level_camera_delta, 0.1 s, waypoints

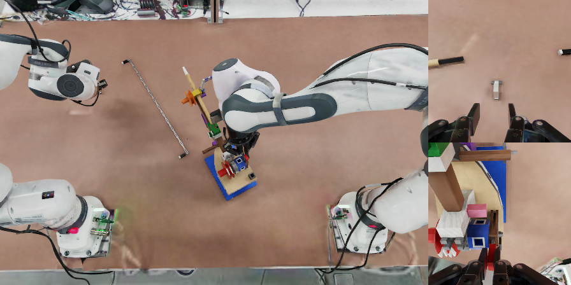R 103 852 260, 22 86 -45, 88 2 47, 10. L -525 954 593, -25 84 49, 88 0 47, 37. Camera 1042, -1 94 34, 100 1 0

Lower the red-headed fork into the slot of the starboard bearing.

R500514500500499499490 L501499500499501500499
